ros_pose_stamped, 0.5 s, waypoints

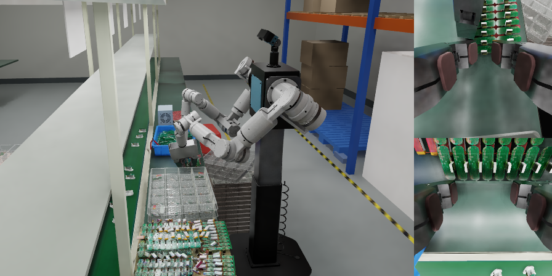R 458 -345 17, 10 0 -100, 4 100 1, 101. L 424 -241 34, -12 -63 -77, -99 3 13, 34. Camera 518 1776 955, -10 -93 -34, -99 10 0
right_pose: {position: {x: 0.4581, y: -0.3455, z: 0.0170}, orientation: {x: 0.019, y: 0.999, z: 0.002, w: 0.048}}
right_gripper: {position: 0.1010}
left_pose: {position: {x: 0.4239, y: -0.2408, z: 0.0337}, orientation: {x: 0.671, y: -0.659, z: 0.188, w: 0.282}}
left_gripper: {position: 0.0343}

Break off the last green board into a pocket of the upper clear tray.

right_pose: {position: {x: 0.4579, y: -0.3453, z: 0.0171}, orientation: {x: 0.018, y: 0.999, z: 0.003, w: 0.047}}
left_pose: {position: {x: 0.4257, y: -0.2493, z: 0.0254}, orientation: {x: 0.672, y: -0.657, z: 0.191, w: 0.284}}
left_gripper: {position: 0.0337}
